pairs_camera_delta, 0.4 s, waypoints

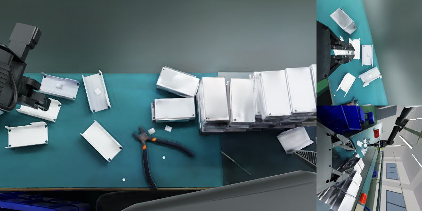R 246 117 634, -75 -53 39, 63 -76 18, 70. L -288 -3 805, 1 23 97, 97 23 -7, 17. Camera 836, 0 -22 -97

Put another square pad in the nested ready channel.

R: position x=+0 y=+0 z=+0 grip=+1 | L: position x=-13 y=-2 z=+0 rotation rx=+0.2 ry=-0.3 rz=+0.6 grip=-15
